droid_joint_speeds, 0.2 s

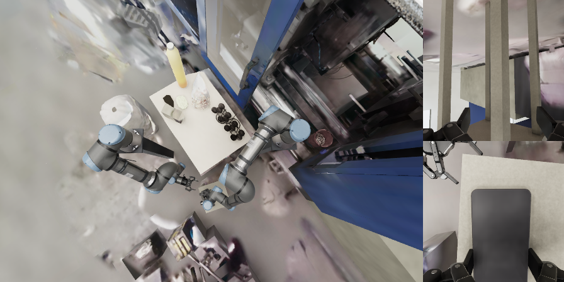R joints 53 -193 -53 -24 90 120, -462 11 547, -1 0 -100, 39 -92 0, 72. L joints -218 -229 -40 -105 -107 -4, -357 128 396, -33 -91 -23, 94 -34 0, 88. Camera -197 -26 2188, 17 0 -99, -2 -100 0

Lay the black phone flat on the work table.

[0.00, 0.00, 0.01, 0.00, 0.00, 0.00, 0.64, 0.00, 0.00, 0.00, 0.00, 0.00, 0.00, 0.00]
